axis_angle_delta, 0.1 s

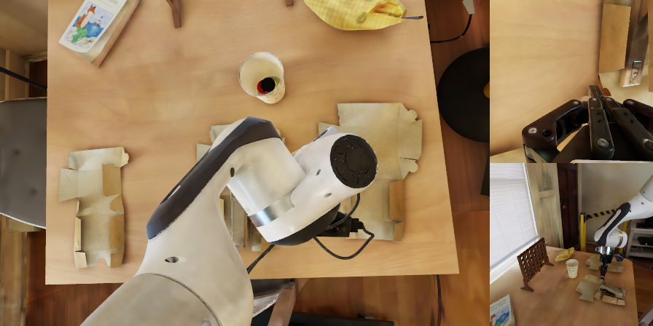R 518 -66 22, -2 42 -91, -2 91 42, 1. Camera 459 -200 848, 12 24 -96, 2 -97 -24

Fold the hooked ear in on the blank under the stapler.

position: -0.6 1.9 0.7; rotation: -0.87 -0.21 -0.45 1.2; gripper: 0.1
